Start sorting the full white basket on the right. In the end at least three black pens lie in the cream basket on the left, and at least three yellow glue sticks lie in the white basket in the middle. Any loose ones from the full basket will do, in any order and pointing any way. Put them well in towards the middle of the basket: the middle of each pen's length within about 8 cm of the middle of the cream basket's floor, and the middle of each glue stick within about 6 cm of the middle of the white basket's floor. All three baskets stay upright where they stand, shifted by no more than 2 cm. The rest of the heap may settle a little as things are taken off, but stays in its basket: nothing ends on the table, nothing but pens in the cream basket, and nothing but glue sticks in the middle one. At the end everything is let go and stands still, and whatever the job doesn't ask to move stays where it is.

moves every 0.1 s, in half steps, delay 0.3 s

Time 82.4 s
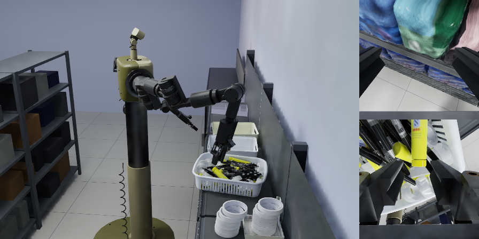C520 R541681608480598509433493426032e494614620 L532765923569569522530500405078e403707889 E500534

R494518498501502498500
R496518499
R496518499
R496516501
R496516501
R496514499
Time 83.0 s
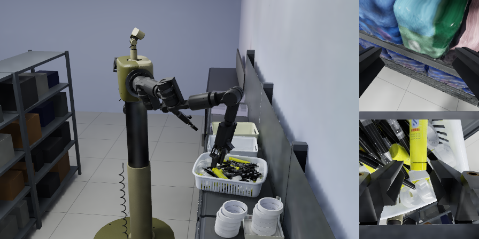C520 R540685608481598510432494427032e492615619 L532765923569569522530500405078e403707889 E500534

R498512501
R498512501
R498512501
R498512501
R498508499500502500485
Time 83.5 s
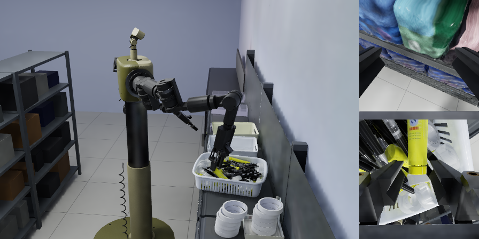C520 R539689608481598510432494427032e490617618 L532765923569569522530500405078e403707889 E500534

R498502499500502500485
R500500500500500500490
R502500501500500500494
R500500500499500502494
R500500500500500500494
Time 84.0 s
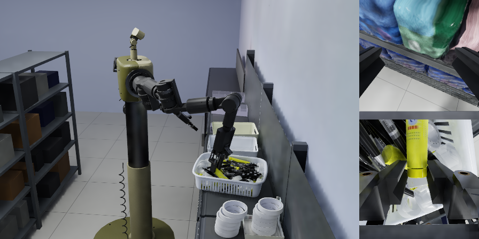C520 R539691608481598510432494427024e489617618 L532765923569569522530500405078e403707889 E500534

R500500500500500500504
hold
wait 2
R502486499
R505474497
R504462499
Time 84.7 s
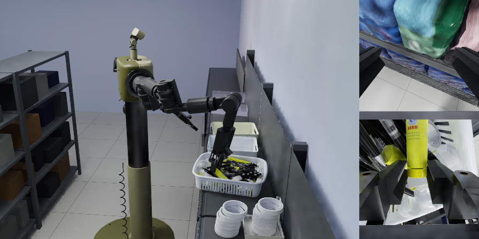C520 R539691608481598510431494428024e490617618 L532765923569569522530500405078e403707889 E500534

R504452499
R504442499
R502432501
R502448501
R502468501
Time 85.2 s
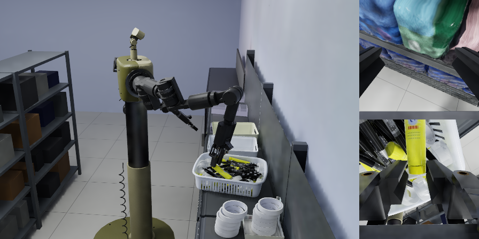C520 R539682608480598509431493428019e492615619 L532765923569569522530500405078e403707889 E500534

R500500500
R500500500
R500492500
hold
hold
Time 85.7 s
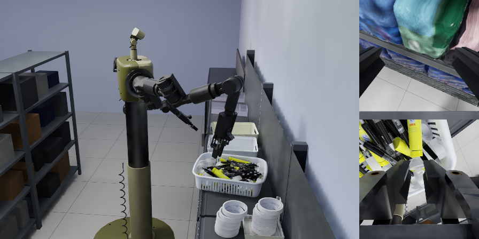C520 R540673608480598509431493428015e495611621 L532765923569569522530500405078e403707889 E500534

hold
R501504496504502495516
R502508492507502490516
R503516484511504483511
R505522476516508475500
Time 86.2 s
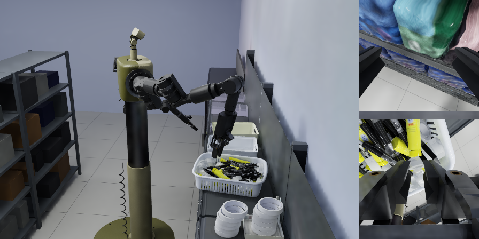C520 R540673608481598510431494428017e494612621 L532765923569569522530500405078e403707889 E500534

R507526475522510469500
R506530473525512466500
R505528476522512467500
R507522483519510470500
R506526487515506479500
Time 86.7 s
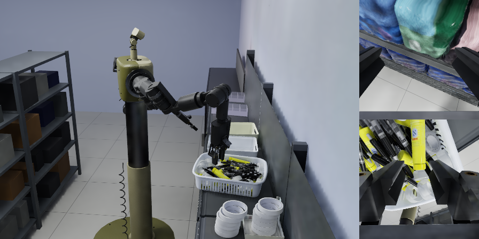C520 R541678603503597524429519433030e484618616 L532765924569569522530500405078e403707888 E500534

R508530488508504488500
R504526495504502495500
R504520501
R504512501
R500504500
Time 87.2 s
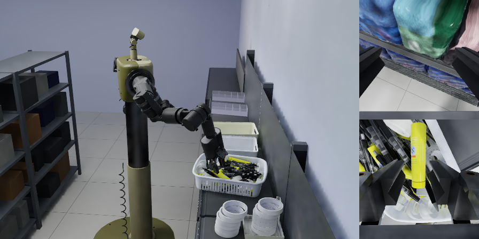C520 R543685598525590536431543442030e472624612 L532765923569569522530500404078e403707889 E500534

hold
hold
R503506503
R505512506
R505514506
R505516506
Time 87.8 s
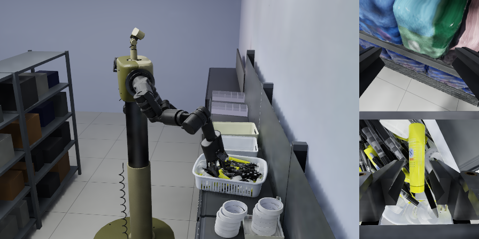C520 R544687599525589537431543442030e471625612 L532765923569569522530500404078e403707889 E500534

R505516506
R505516506
R503512503
R503510503
R503510505
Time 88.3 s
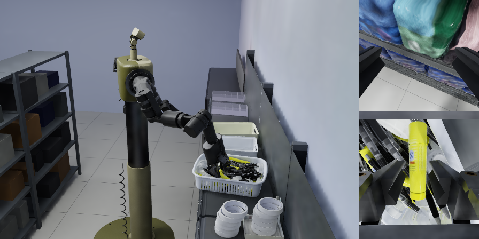C520 R545691600525589537432543441030e471625612 L532765923569569522530500404078e403707889 E500534

R503512505
R503512505
R503510505
R501504502500500500487
R500500500500500500487
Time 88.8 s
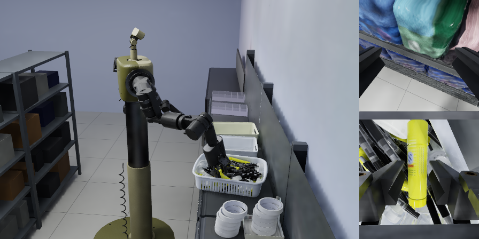C520 R546694601525589537432543441030e470625612 L532765923569569522530500404078e403707889 E500534

R500500500500500500491
R500500500500500500493
R500500500500500500493
R500500500500500500493
hold
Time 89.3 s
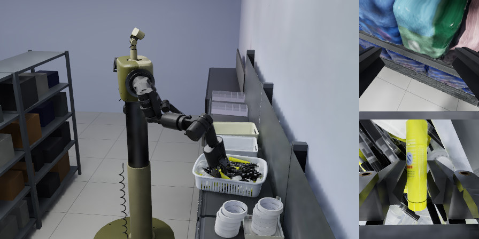C520 R546695602525590537431543441024e470625612 L532765923569569522530500404078e403707889 E500534

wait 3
R500488500
R500474500
R499466502
R499462502
R500450500
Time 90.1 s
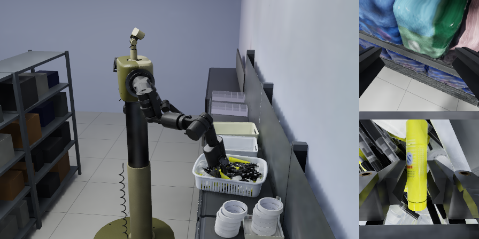C520 R546694602525590537431543441024e470625612 L532765923569569522530500404078e403707889 E500534

R502440501
R502454501
R502468501
R500486500
hold
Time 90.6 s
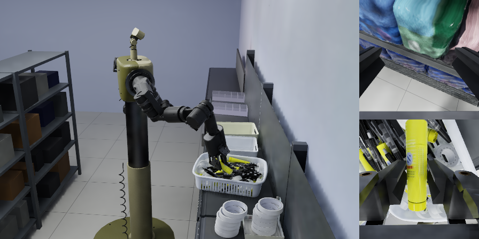C520 R546682602525590537431543441024e473624612 L532765923569569522530500404078e403707889 E500534

hold
hold
R503502518498496499490
R508502536496492499490
R513502569492488498504
R518504595488482497500
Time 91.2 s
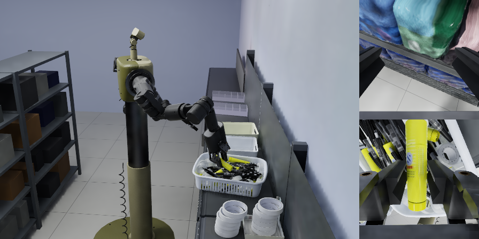C520 R546678603525590536432543441024e474624613 L532765923569569522530500404078e403707889 E500534

R521506613488478497490
R524504624487476496490
R524504624485476495504
R525504626485474495500
R525504626485474495490
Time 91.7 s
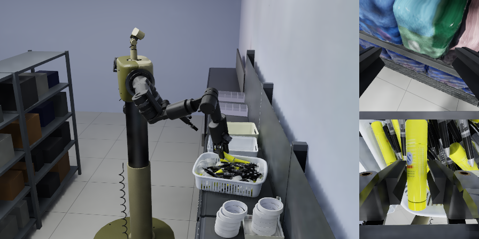C520 R551679626522592531442538428024e471626612 L532765923569569522530500404078e403707889 E500534

R525506626484476497490
R525506628484474497490
R525504628485474495504
R525510626485474495500
R525518626485472495490
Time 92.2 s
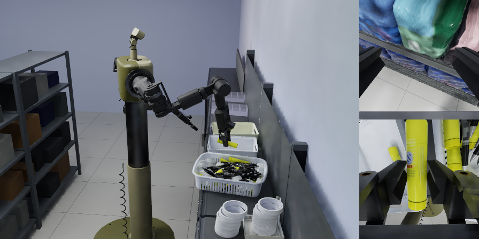C520 R559680660520595522461529412024e481619615 L532765923569569522530500404078e403707889 E500534

R522548609487476496490
R518576587488482499504
R507586552494490500500
R503582524498496499490
R500566506
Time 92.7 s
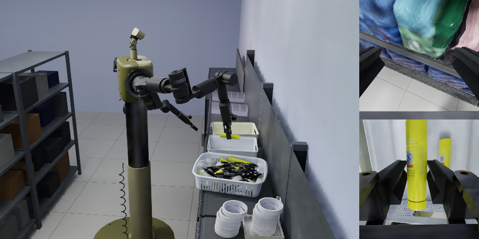C520 R566687692520597515483518403024e502609626 L532765923569569522530500405078e403707888 E500534

R500546500500500500504
R498534499
R498526499500500500490
R498512499500500500514
R500502500500500500511
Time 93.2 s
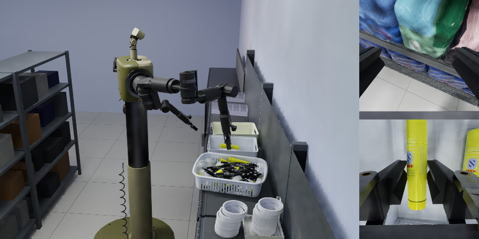C520 R567704698519597513486516402024e509612630 L532765924569569522530500405078e403707888 E500534

R500500500500500500508
hold
hold
hold
hold
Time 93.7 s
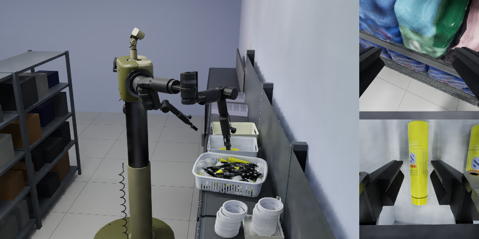C520 R567706698519597513486516402033e509612630 L532765924569569522530500405078e403707888 E500534

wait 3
R500482500
R500464500
R498434491
R498408485
R492410450502502499500
R485418418505504497500
R481448396507506496486
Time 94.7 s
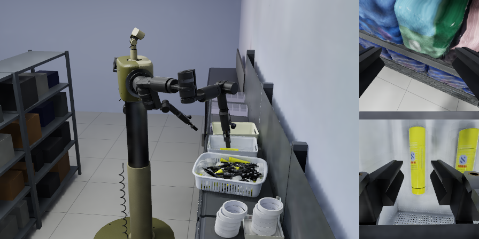C520 R566697696519597512486515402033e506611628 L532765924569569522530500405078e403707888 E500534

R474478379507504498486
R475488375507506498491
R475492375507506498500
R475494374507506496500
R475494376507506496500
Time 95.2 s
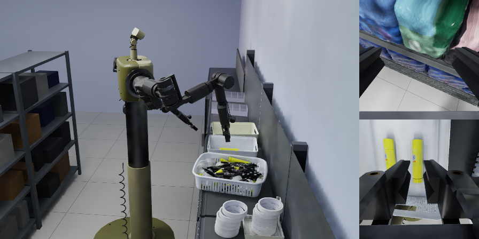C520 R561682671521596517485520403016e488615618 L532765924569569522530500405078e403707888 E500534

R475494376507506498500
R474494377507506498500
R474494377507506496500
R474494377507506496500
R478496385507506498500
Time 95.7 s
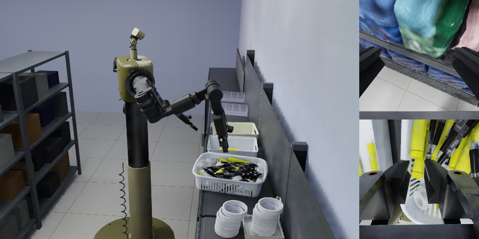C520 R554680637524595522482526405017e471626612 L532765924569569522530500405078e403707888 E500534

R480498392507506498500
R490522428504504499500
R503544461
R508538486
R508528502
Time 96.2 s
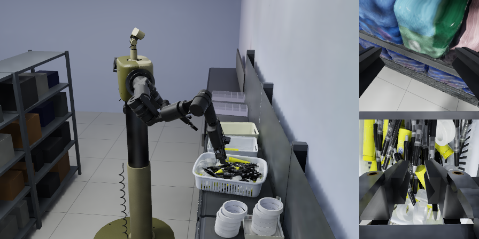C520 R548680606529592526479533408017e467629612 L532765923569569522530500405078e403707889 E500534

R503514503
hold
hold
hold
R501506502
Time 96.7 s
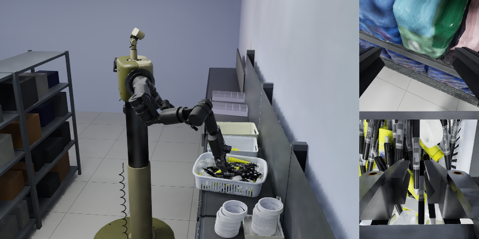C520 R549687603529592526478533408017e466628612 L532765923569569522530500404078e403707889 E500534

R505512504
R505514506502500499500
R505516506
R505516504
R505516504
R505514504
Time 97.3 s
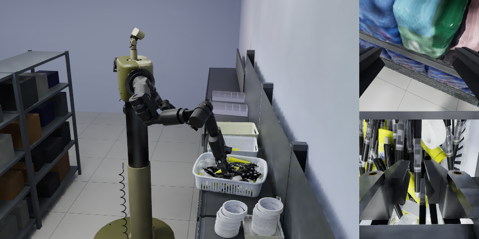C520 R550689604529592527478534408017e466629611 L532765923569569522530500404078e403707889 E500534

R503512503
R503510505
R503510505
R503510503
R503510503
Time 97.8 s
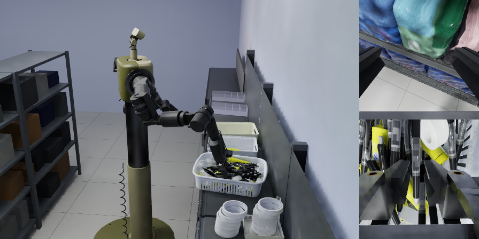C520 R551693605529592527478534409017e465629611 L532765923569569522530500404078e403707889 E500534

R502506501500502500488
R500502500500502500488
R500500500500500500493
hold
hold
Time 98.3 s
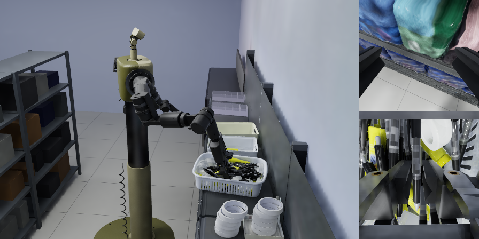C520 R552695606529592527478534409011e465629611 L532765923569569522530500404078e403707889 E500534

hold
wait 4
R497490497
R493480494
R493472494
R493470494
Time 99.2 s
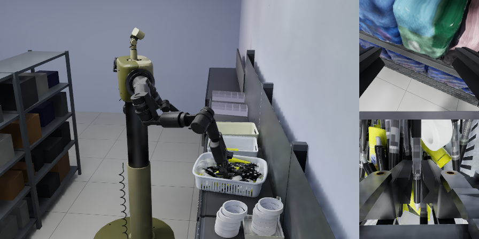C520 R552695606529592527477534409010e465629611 L532765923569569522530500404078e403707889 E500534

R497462497
R498454499
R501466498
R501478498
R500488500
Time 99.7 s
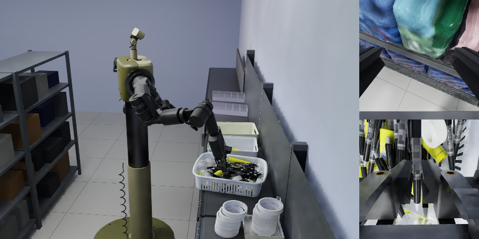C520 R550687604529592527478534409010e466628612 L532765923569569522530500404078e403707889 E500534

hold
hold
hold
R503500518498500501491
R506500537
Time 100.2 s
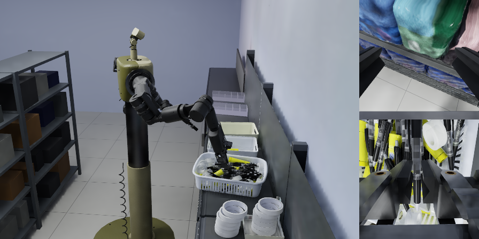C520 R550682604529592527478534409010e468627612 L532765923569569522530500404078e403707889 E500534

R511502570495496503491
R515502596494494505491
R519502614495492503491
R520502625493492504491
R520502625493492504491
R521502627493492504491
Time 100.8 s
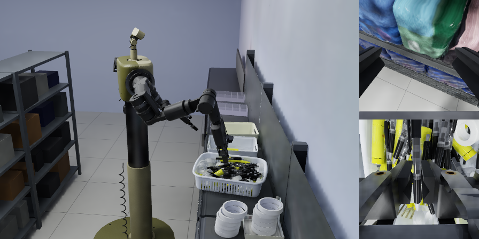C520 R553682621526593524478530407010e468627612 L532765923569569522530500404078e403707889 E500534

R518502628493492504491
R519502627493492504491
R520504629493492504491
R520502629493492504491
R520500629490490505491
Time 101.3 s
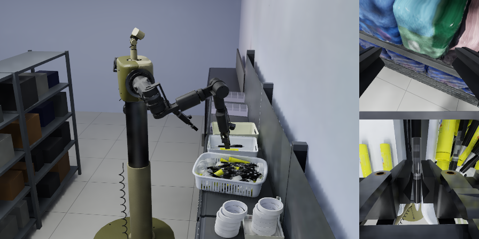C520 R559682656522596520482524404010e479620615 L532765923569569522530500404078e403707889 E500534

R520502629490490505491
R520504629493492504491
R520502631493492504491
R520502631493490504491
R520502631493490504491
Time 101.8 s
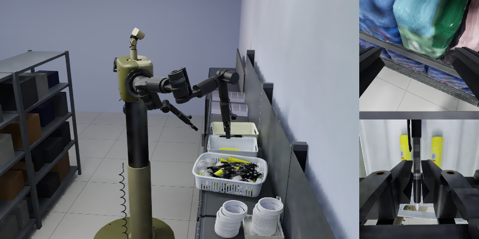C520 R564683690516598513487515402010e504608628 L532765923569569522530500404078e403707889 E500534

R518508630493492504491
R518514630492492506491
R515546611493494504491
R512574595493494502491
R505584554
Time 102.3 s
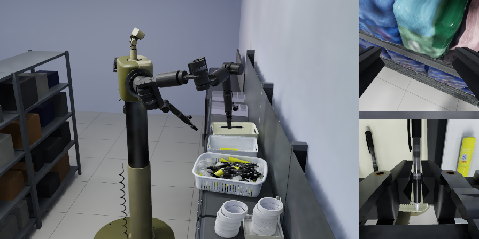C520 R570684725511599508493509401010e526603655 L532765923569569522530500404078e403707888 E500534

R501582523
R500564508
R499546502
R500532500
R500524500
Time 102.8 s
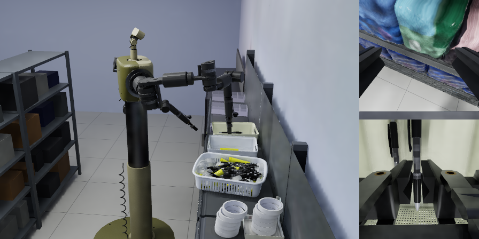C520 R573702742509599505496505400010e536610675 L532765924569569522530500405078e403707888 E500534

R500514500500500500514
R501504498500500500512
R500500500500500500510
hold
hold
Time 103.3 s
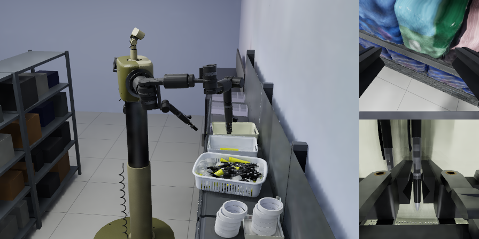C520 R573708743509599505496505400014e537614675 L532765924569569522530500405078e403707888 E500534

hold
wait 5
R500482500
R501464498
R500432494
R499406489
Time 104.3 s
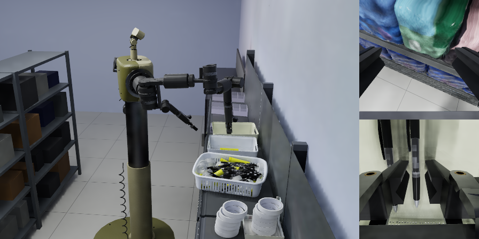C520 R573708742509599505496505400020e536613675 L532765924569569522530500405078e403707888 E500534

R498402458502504501500
R497408426502506499500
R495438398503508497500
R492466381505510497500
R492482374504512499500
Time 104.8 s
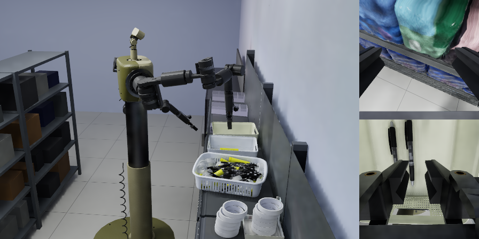C520 R572688736509599505495506400020e533605669 L532765924569569522530500405078e403707888 E500534

R493488371502512499500
R493490371502510499500
R493492371505512497500
R490492372505512497500
R491490370504512499500
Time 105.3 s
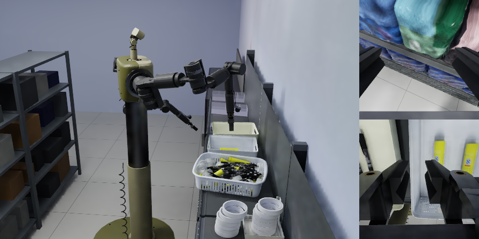C520 R570680704511599507486509401020e519604643 L532765924569569522530500405078e403707888 E500534

R490492372504512499500
R491492370503512497500
R490492372502512499500
R490490372504512499500
R490490374505512497500
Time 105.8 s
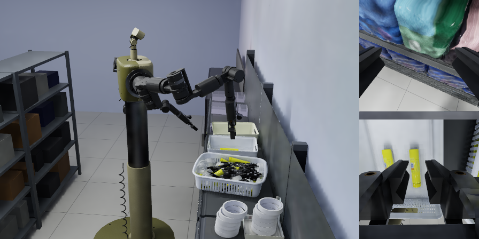C520 R568678670514599510478513403020e500610624 L532765924569569522530500405078e403707889 E500534

R490490374505512497500
R492492374504510499500
R492492372502510499500
R492496381502512499500
R493498391504512499500
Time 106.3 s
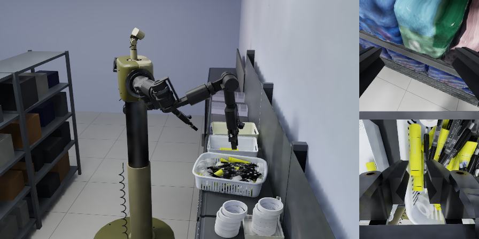C520 R565676635516598511469516406020e487616617 L532765924569569522530500405078e403707889 E500534

R499522425502508499500
R505546456502506499500
R506540481
R503530497
R502514501
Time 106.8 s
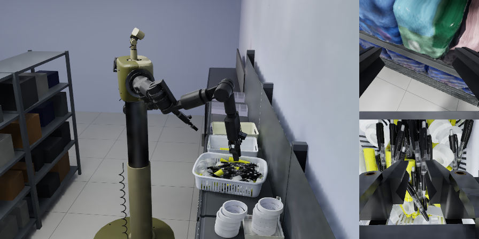C520 R564677608519597512462519410020e485617616 L532765923569569522530500404078e403707889 E500534

hold
hold
hold
R499508502
R501514502500498500500
